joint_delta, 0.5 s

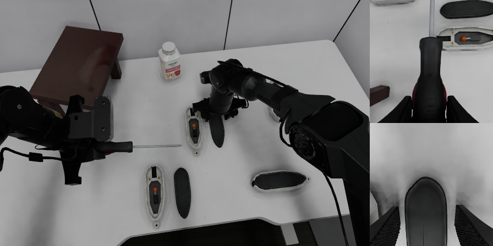R joints 25 137 -103 -5 56 28, 450 -111 15, 14 -1 -99, -2 -100 1, 51. L joints -16 82 -64 -16 61 84, 289 175 199, 19 -31 -93, -98 2 -20, 32. Camera 29 29 693, 52 -6 -86, -11 -99 0

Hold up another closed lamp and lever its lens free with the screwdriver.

R489425524525562377499 L500500500500500500486
